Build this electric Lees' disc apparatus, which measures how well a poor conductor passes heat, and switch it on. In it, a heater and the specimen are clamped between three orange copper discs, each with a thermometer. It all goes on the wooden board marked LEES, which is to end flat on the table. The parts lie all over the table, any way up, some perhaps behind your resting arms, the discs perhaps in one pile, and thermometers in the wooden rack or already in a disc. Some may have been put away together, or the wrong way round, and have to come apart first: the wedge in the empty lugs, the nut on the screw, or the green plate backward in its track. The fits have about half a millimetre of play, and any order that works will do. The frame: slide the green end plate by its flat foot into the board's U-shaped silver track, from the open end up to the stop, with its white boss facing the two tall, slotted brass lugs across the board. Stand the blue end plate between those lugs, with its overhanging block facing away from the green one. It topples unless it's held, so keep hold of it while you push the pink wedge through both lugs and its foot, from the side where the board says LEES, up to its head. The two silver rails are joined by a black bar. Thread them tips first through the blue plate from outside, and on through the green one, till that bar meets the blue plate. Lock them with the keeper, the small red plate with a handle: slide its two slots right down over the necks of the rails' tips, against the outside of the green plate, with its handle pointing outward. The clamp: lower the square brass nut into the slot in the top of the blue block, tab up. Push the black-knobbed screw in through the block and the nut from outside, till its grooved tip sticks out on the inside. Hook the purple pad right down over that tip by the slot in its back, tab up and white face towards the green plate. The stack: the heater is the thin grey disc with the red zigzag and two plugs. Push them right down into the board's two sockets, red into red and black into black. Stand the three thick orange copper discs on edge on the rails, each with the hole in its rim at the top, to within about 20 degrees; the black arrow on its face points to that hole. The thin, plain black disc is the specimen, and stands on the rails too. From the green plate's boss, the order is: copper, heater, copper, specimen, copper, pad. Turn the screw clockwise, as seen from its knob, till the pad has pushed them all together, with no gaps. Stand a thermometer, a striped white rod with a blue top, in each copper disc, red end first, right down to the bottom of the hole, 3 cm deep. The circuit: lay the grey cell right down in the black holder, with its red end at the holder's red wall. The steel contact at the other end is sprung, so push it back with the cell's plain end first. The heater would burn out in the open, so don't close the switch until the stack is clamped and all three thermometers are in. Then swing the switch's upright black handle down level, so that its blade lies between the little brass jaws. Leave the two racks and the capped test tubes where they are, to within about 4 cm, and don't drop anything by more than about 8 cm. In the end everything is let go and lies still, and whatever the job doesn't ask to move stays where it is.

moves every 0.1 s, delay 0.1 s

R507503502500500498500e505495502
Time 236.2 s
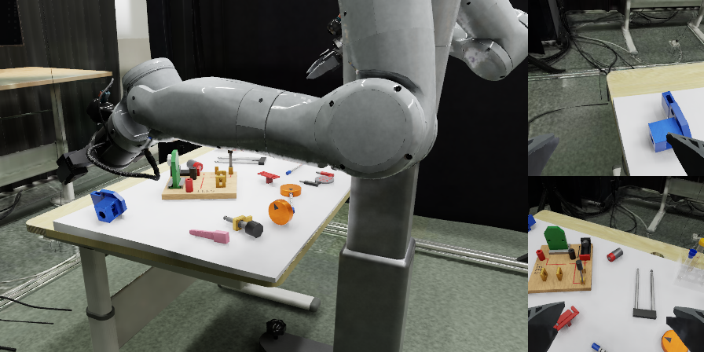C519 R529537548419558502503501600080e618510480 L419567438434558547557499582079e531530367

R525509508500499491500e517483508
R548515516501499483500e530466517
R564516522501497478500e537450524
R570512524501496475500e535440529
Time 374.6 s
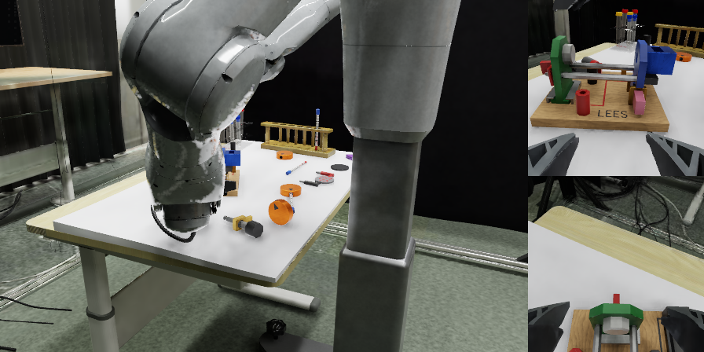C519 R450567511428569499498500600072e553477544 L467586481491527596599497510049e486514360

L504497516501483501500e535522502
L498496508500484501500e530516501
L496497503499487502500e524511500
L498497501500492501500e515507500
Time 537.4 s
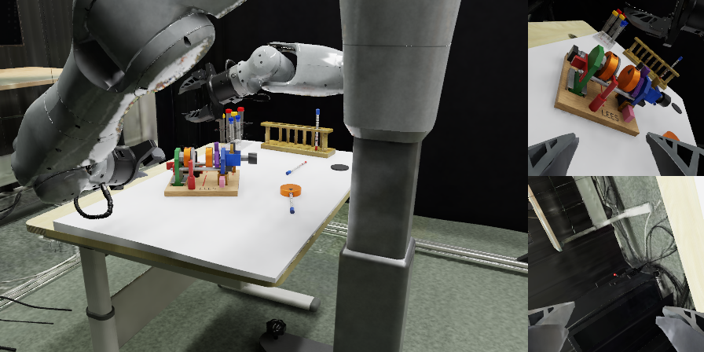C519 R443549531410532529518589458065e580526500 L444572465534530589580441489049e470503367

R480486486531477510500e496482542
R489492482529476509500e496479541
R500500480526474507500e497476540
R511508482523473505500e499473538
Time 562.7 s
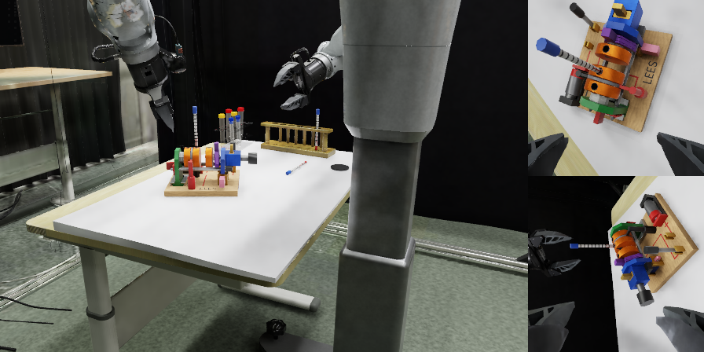C519 R509550550432537437526593527065e588475543 L445556492520587545534537413065e456480390

L495508497505498492500
L494508495504497493500
L495507496504498494500
L497506497503499496500
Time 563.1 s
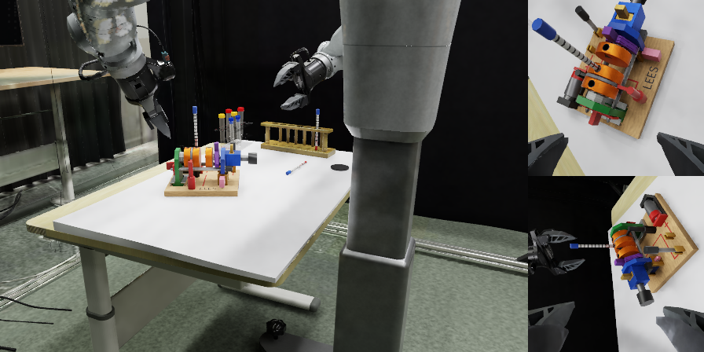C519 R509550550432537437526593527065e588475543 L444559491528581551540539417065e457484388

L496505497505498493500
L497504498507497489500
L494506496505497491500
L496504497502499496500
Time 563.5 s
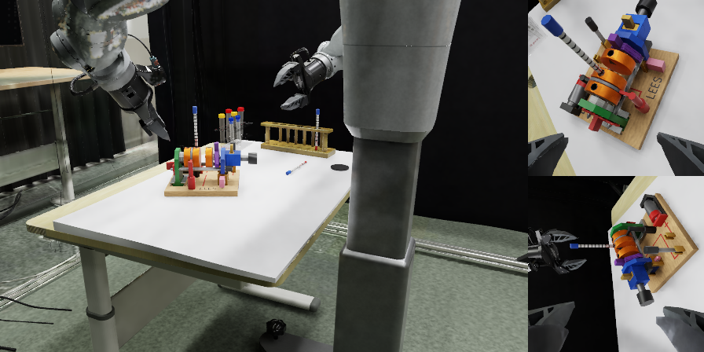C519 R509550550432537437526593527065e588475543 L442560490535574558546540421065e458486387

hold
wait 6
R499502499e499502500
R497506496502499502500e499505499
R495511492504497504500e498509498
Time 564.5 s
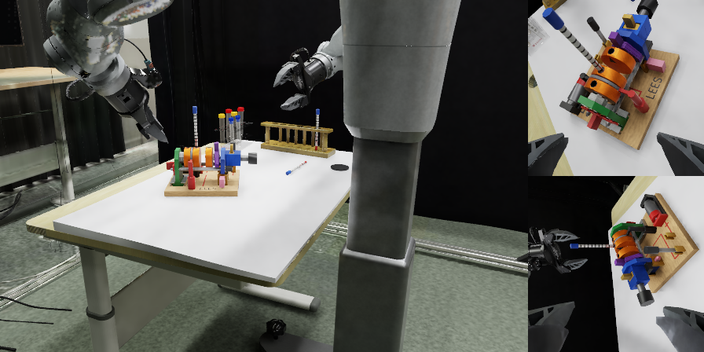C519 R508551549432537437524593530065e588477543 L442560490535573558547540421065e458487387

R493516487506495506500e498514497
R491521484508494508500e498519495
R490524483510495510500e499522493
R491527482511495511500e502525490
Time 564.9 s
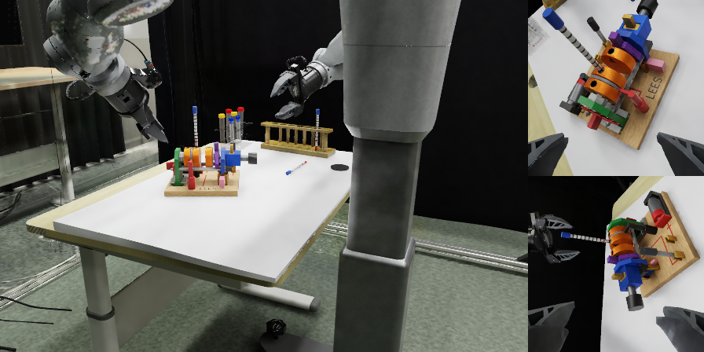C519 R505558545432538437511590541065e588483541 L442560490535573558547540421065e458487387

R493529481512496513500e504527487
R494530483513498514500e507529484
R500531486514500514500e512529480
R505529491514502515500e516529476
